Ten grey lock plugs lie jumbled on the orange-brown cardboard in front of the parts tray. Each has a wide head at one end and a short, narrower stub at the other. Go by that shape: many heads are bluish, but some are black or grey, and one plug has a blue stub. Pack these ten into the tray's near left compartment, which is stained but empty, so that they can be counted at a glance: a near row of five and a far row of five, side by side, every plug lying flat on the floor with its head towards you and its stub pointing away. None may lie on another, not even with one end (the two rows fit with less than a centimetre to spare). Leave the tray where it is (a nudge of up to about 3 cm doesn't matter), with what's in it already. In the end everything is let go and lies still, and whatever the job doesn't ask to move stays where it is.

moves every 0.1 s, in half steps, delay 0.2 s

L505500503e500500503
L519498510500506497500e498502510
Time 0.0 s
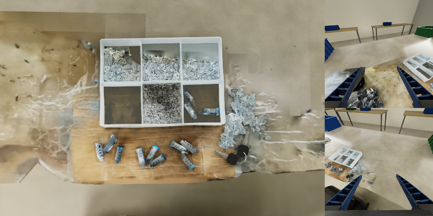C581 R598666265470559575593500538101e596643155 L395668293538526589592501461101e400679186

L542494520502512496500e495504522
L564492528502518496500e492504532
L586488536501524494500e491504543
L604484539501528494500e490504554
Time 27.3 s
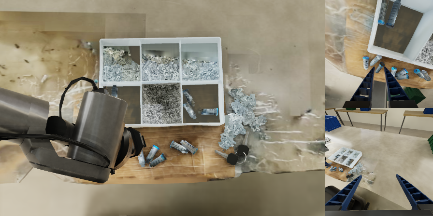C581 R598666265470559575593500538101e596643155 L474723260500600500595500531027e417619268

L502500499502500499490
hold
hold
hold
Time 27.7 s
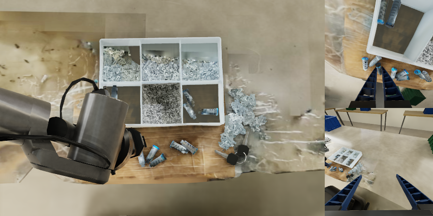C581 R598666265470559575593500538101e596643155 L474723260500600501595500530013e417619269

L500472503500496500490
L499444508500492500490
L503432523502484499504
L504434530502476499500
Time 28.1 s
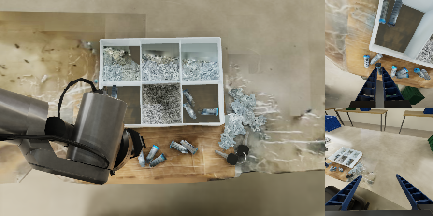C581 R598666265470559575593500538101e596643155 L474718260500600500594500534012e416617268

L503462523502482499490
L503486513
L501498502500500500504
hold
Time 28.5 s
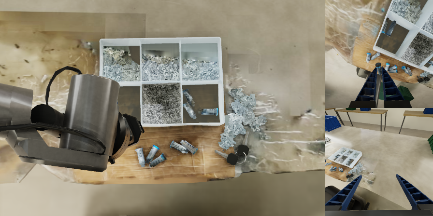C581 R598666265470559575593500538101e596643155 L474710264500600500590500544012e414611266

L501498502500500500490
hold
L501500502501454502504
L500500500501406502500
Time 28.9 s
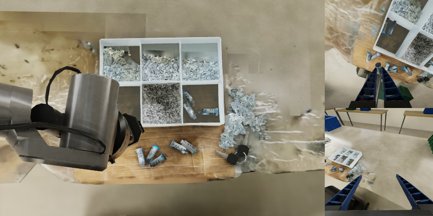C581 R598666265470559575593500538101e596643155 L475710264500600500590500544012e414611266

L499500498500392500490
L499500498500392500490
L499500498500392500504
L499500496500394500500
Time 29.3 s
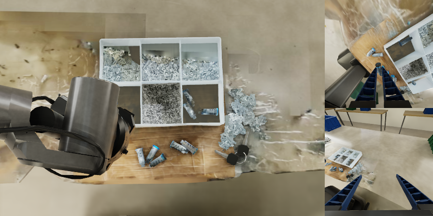C581 R598666265470559575593500538101e596643155 L475709265500600500533500594012e414611266

L500500497500394500490
L500502497500394500490
L506502521495426497504
L513500544491458492500
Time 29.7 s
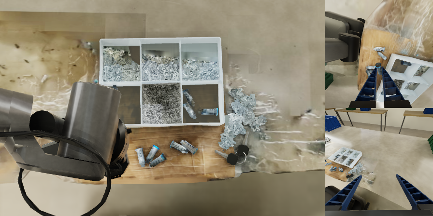C581 R598666265470559575593500538101e596643155 L474709265499600500453499588012e413612266

L516500561490462488490
L515500560490464488490
L513500557493464488504
L514500555493464488500
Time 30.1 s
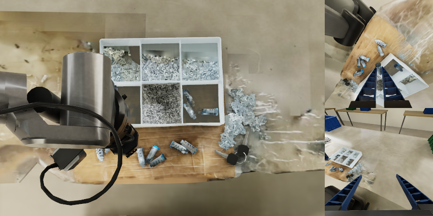C581 R598666265470559575593500538101e596643155 L477710275507600494431509571012e412614266

L512502547494462487490
L510504541494462487490
L506506529493464485504
L506508526496464485500
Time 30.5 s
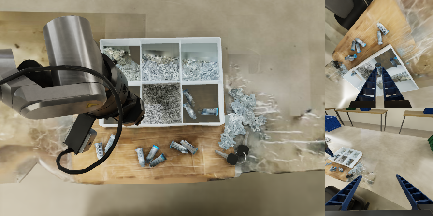C581 R598666265470559575593500538101e596643155 L480710285518598493416519550012e409616265

L502512522496464485490
L502516522496464485490
L500520518497466487504
L499522514500468487500
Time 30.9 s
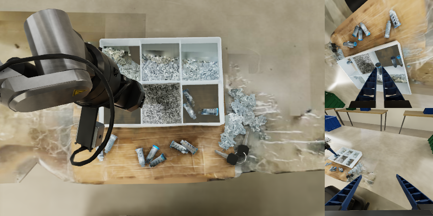C581 R598666265470559575593500538101e596643155 L481712290530595496408530526012e406619263

L499526506499482493490
L501530502
L503526503500500500504
L500524500
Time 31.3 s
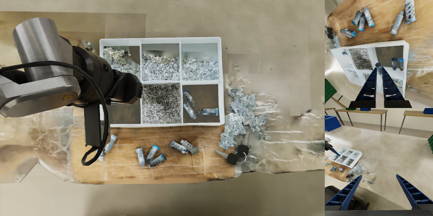C581 R598666265470559575593500538101e596643155 L481716292536593501407535513012e403622262

L500522500498500501490e501522502
L500520500e501522502
L501510502500500500514
hold
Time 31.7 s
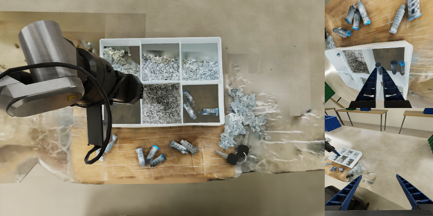C581 R598666265470559575593500538101e596643155 L481720293535594501407535513012e404625263

hold
L502500499499500498491
L502500499499500498490
L500502500500500500494
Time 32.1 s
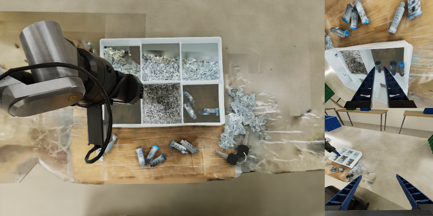C581 R598666265470559575593500538101e596643155 L481721293535594501407535513021e404626263

hold
hold
hold
L497478497499500508500
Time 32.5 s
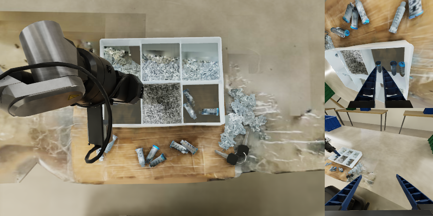C581 R598666265470559575593500538101e596643155 L481721293535594501407535513015e405625263

L493456495500500516500
L495452497501504527500
L491464495501504536500
L493468495502504540500
L489468496500502541500
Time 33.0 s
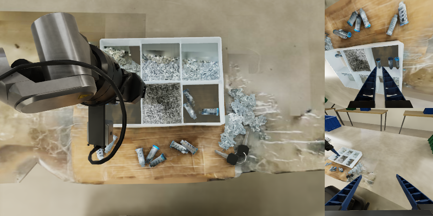C581 R598666265470559575593500538101e596643155 L479713291517599500402517514015e411619266

L496480498501502523500
L500492503
hold
hold
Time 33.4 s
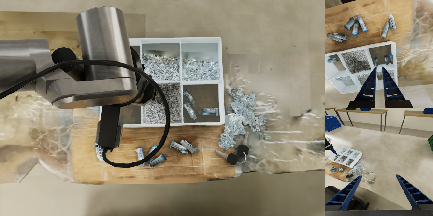C581 R598666265470559575593500538101e596643155 L478710290500600500401500515015e421615269

hold
L498500501500546500500
L498500501500594500500
L498500501500608500500
L499500498500608500500
L499500498500608500500
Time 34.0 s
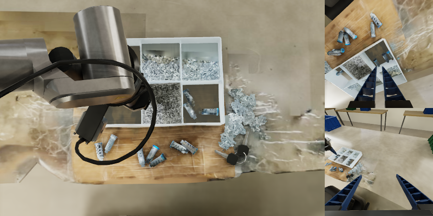C581 R598666265470559575593500538101e596643155 L478710291500600500424500565015e420615269

L502500499500608500500
L507500471500576500510
L513500443500544500510
L517498429499538498506
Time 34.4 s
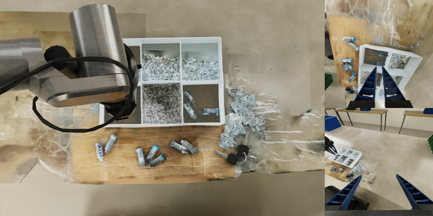C581 R598666265470559575593500538101e596643155 L478710289499600500486499599018e418616269

L517498432502538499500
L516500441502540499500
L514502447500540500500
L511506460500538500500
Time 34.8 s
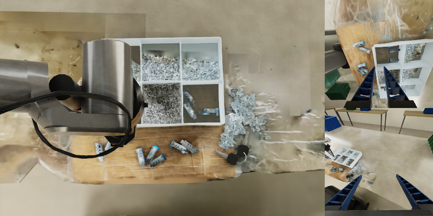C581 R598666265470559575593500538101e596643155 L481710275500600501513499599024e419615269

L509508467500538500500
L507510471500538500495
L507514471500538500495
L505514475497538500500
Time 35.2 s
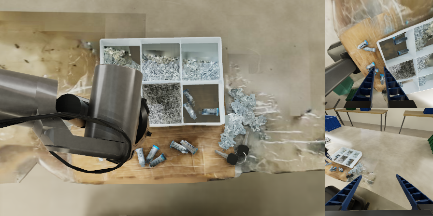C581 R598666265470559575593500538101e596643155 L483711268500600501540499592023e420616269

L505514478497538500500
L505512483500538500500
L504510486500538500500
L503510487500538500500
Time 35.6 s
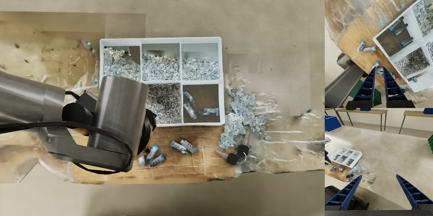C581 R598666265470559575593500538101e596643155 L484713264500600501564499577020e422617270

L502510490500538500500
L501510489498538501500
L502510490498536501500
L503506495499520498500
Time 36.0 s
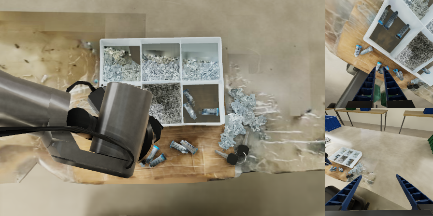C581 R598666265470559575593500538101e596643155 L484715262500600501583500556020e423618270

L503506495499520498500
L501508494500530500500
L501506494500522500500
L502506493500522500500e511490501
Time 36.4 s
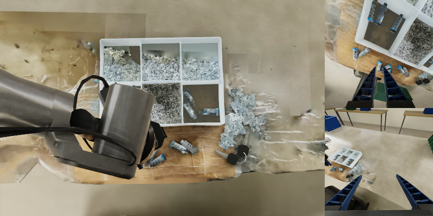C581 R598666265470559575593500538101e596643155 L484717261500600500592500539020e424618271

L502508493500532500500e514490501
L501506494500524500500
L500502497500508500500
hold
